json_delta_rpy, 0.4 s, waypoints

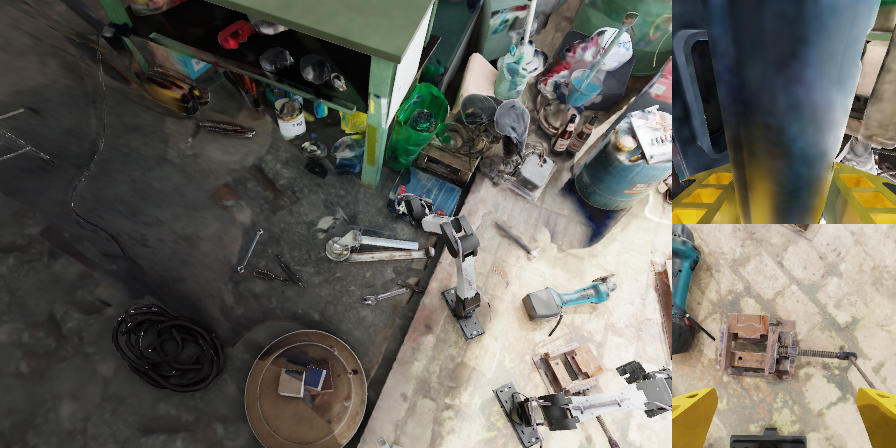R 271 -242 374, 44 0 -90, 3 -100 1, 94. L 74 676 83, 59 50 -64, 46 44 77, 39. Camera -633 -22 1775, 17 41 -90, 93 -38 0

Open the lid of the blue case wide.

{"right": {"position": {"x": 0.0, "y": 0.0, "z": 0.2}}, "left": {"position": {"x": 7.5, "y": 18.5, "z": 40.0}, "rotation": {"roll": 0.6, "pitch": -0.1, "yaw": 0.0}, "grip": 0.75}}
